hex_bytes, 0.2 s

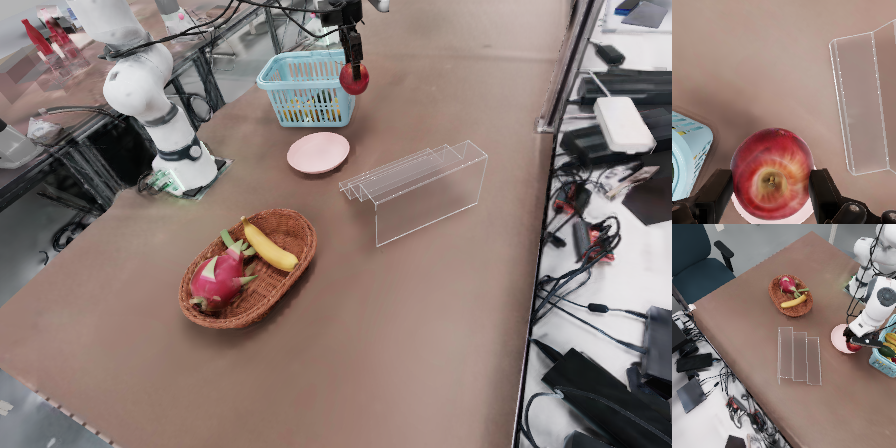R -20 449 954, 0 100 -1, 21 -1 -98, 61. Camera 706, -11 73 67, 99 15 0

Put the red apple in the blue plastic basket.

78270B7AE80F80B73EAB8
